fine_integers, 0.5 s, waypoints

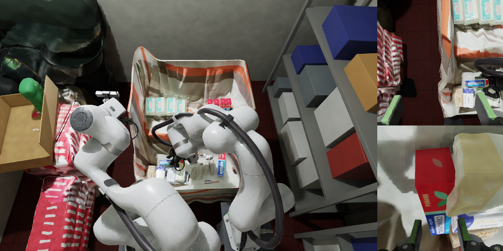R 333 126 -61, -7 57 -82, -100 -2 7, 49. L 350 316 392, 47 0 -88, -1 -100 0, 91. Camera -135 39 1240, 48 -3 -88, -3 -100 1
33342,12606,-6127,-18983,19046,6680,4939,34980,31605,39237,-30480,101,-7609,9080

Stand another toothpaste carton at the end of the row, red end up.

33691,13453,-7975,-19045,19143,6531,4550,34956,31661,39179,-30445,29,-7597,9080
